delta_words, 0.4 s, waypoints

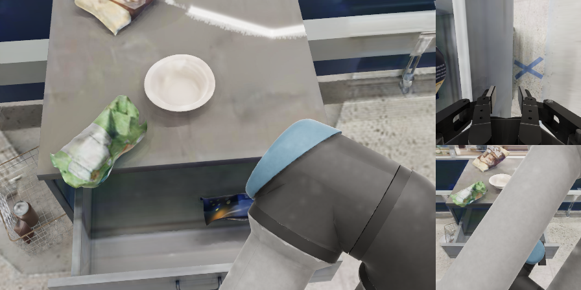R 64 1075 280, -4 93 38, 8 38 -92, 32. Camera 929, 0 86 51, 100 0 0

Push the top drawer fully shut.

R left 2 away 28 tipaway 0
